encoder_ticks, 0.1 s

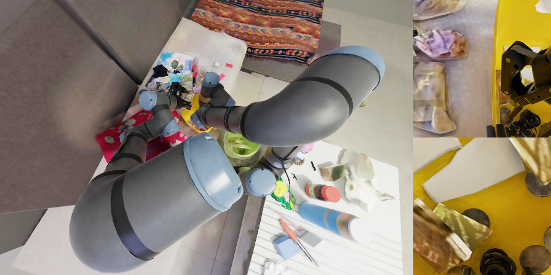R joints -52 -110 -123 -30 96 116, 464 35 6, 2 16 -99, -97 -22 -5, 41. L joints -63 -86 -142 -29 53 59, 469 110 101, 43 -45 -78, -63 -77 11, 4. Camera 43 44 785, 28 -4 -96, -5 -100 3
1462,794,645,1706,3144,3366,41,1333,1068,430,1715,2657,2723,4

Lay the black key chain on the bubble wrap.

1447,793,641,1708,3143,3351,40,1333,1068,430,1715,2657,2723,0
